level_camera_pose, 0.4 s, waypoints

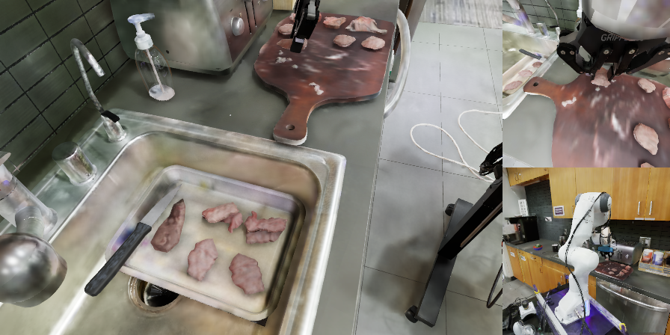R 69 339 597, -23 97 4, 6 -3 100, 34. Camera 422, -5 78 63, 100 7 0
R517585399477597504506497600034

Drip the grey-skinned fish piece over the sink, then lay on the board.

R532584424479597510527496596001
